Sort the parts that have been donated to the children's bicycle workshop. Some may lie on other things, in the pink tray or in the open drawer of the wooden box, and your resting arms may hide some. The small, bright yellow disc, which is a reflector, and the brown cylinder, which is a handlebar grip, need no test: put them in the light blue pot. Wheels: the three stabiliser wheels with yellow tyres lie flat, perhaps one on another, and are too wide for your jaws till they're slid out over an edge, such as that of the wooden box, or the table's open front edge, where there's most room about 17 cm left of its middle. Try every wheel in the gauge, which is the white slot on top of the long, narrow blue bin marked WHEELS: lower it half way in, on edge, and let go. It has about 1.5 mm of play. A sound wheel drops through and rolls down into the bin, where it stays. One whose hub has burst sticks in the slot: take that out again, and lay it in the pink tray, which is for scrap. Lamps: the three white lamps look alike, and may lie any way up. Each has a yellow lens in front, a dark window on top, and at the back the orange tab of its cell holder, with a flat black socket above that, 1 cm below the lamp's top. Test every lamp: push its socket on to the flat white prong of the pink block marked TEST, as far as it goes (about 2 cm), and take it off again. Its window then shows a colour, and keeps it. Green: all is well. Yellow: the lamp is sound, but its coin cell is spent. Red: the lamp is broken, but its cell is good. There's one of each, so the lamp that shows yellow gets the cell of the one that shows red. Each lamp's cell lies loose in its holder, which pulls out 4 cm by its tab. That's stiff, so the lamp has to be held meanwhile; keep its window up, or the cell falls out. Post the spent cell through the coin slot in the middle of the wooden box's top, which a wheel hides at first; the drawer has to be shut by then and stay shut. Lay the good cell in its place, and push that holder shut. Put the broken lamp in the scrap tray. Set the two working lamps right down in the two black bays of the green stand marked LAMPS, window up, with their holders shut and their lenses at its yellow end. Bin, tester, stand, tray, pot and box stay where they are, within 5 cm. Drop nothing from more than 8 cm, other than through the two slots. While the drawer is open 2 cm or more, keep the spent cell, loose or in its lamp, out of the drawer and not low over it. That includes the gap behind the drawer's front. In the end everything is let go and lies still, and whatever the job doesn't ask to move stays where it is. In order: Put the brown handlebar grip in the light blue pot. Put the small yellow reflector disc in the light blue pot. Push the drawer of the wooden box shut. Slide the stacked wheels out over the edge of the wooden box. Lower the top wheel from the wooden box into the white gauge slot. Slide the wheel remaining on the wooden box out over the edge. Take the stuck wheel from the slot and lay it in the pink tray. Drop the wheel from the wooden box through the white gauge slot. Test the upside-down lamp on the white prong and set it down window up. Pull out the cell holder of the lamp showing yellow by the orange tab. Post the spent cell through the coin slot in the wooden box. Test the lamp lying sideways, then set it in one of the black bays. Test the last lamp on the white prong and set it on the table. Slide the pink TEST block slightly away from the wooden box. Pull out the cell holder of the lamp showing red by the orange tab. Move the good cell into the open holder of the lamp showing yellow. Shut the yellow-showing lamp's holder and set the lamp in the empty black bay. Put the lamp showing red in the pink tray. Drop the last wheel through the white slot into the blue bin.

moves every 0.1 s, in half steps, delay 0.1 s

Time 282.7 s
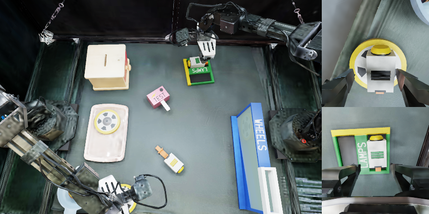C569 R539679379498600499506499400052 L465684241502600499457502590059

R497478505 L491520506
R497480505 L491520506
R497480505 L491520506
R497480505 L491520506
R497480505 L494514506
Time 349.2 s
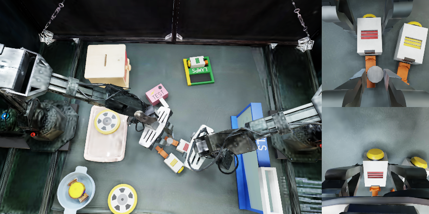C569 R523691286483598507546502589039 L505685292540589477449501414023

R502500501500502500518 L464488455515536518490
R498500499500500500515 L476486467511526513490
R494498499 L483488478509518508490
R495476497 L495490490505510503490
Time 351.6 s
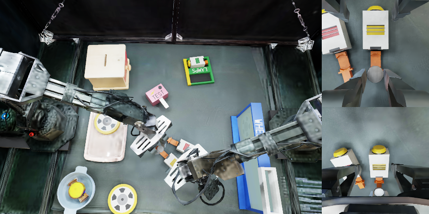C569 R513683272489599512571499570055 L498684285523595479431500428023

R484486492499498506500 L502496501
R484486492499498506500
R484486492499498506500 L501496498
R484486492499498506500
R484486492499498506500
R488488493
R491492495
R495494497
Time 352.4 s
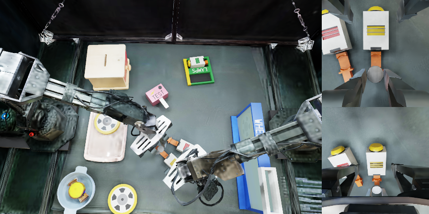C569 R511682271487598512571501570055 L498684285523595479431500428023

R495494497
R497496498
R497496498
R497496498
R497496498
R497496498
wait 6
R501514503 L502508497
R501526503 L507516497
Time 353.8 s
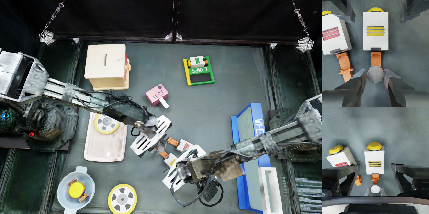C569 R511682271486598512571502571055 L498684284523595478431501428023

R502530504 L505520496
R509536505 L503524495
R510536506 L503526495
R510532506 L500526496
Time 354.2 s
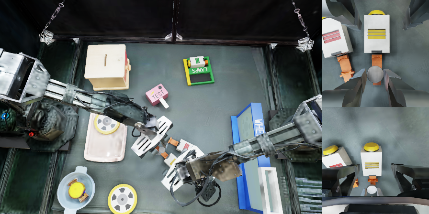C569 R509685270484598511570503571055 L499685284525595479431502428023

R512530507 L500526496
R511524509 L499522497
R511524509 L498520499
R511526509 L497518501
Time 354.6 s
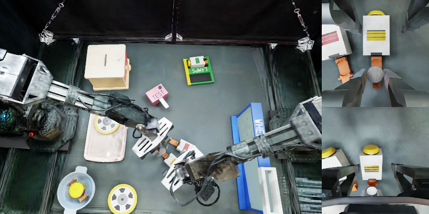C569 R509687270484598511570503572055 L499686283525595479431502428023

R511528509 L497518501
R512524507 L497510501
R512518507 L498510499
R511514509 L498510499
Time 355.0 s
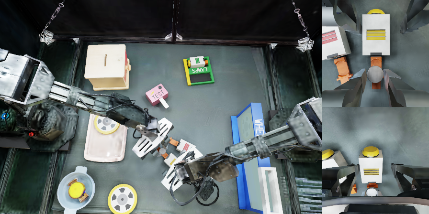C569 R509689270484598511570503572055 L499687283524595479431501428023

R511514509 L498510499
R511512509 L498510499
R512512507 L498508499
R512512507 L500506500
R511512509 L499506502
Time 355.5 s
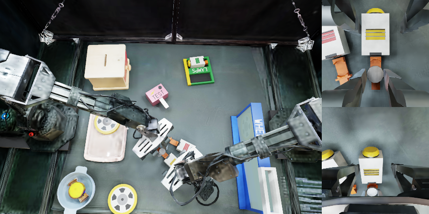C569 R509689270484598511570503572055 L499688283523595479431501428023

R511512509 L500502500
R511512509
R511512509
R512512507
R509510508
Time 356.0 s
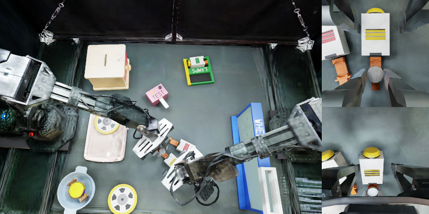C569 R510690270485598511570503571055 L499688283523595479431501428023

R505506503
R502506504
R504506505
R502504504
R502504504
R502504504
R502504504
R502504504
R502502504
hold
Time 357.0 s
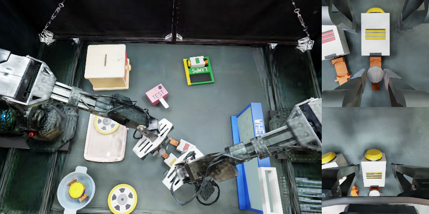C569 R511691271486598512570502571055 L499688283523595479431501428023

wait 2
R500500500500500500460
R500500500500500500460
R501500498500500500460
R501500498500500500462
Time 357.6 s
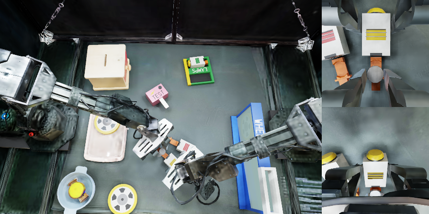C569 R511691271486598512570502571039 L499688283523595479431501428023

R500500500500500500462
R500500500500500500462
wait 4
L500506500
L500510500
L499512502
L497514501
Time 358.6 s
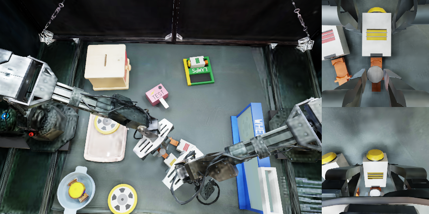C569 R511691271486598512570502571039 L500689283523595479431501428023

L496518500
L494518499
L495514497
L496512495
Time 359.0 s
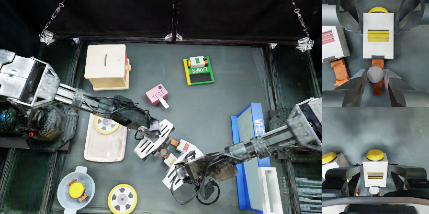C569 R511691271486598512570502571039 L500691283524595479431501427023

L496508495
L500506493
L504502490
L505502491
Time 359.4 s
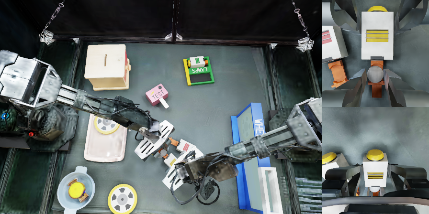C569 R511691271486598512570502571039 L500692282523595479431501428023

L503504495493498493490
L501504498486498484490
L497506501483498482490
L493504507483496482490
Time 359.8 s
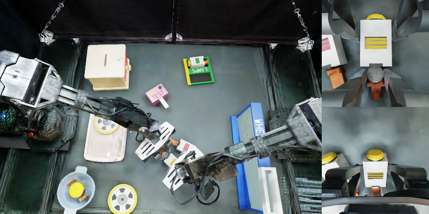C569 R511691271486598512570502571039 L502692281529592473430501429023

L490504508485496486490
L490504508487494490490
L491504506493494496490
L489504507
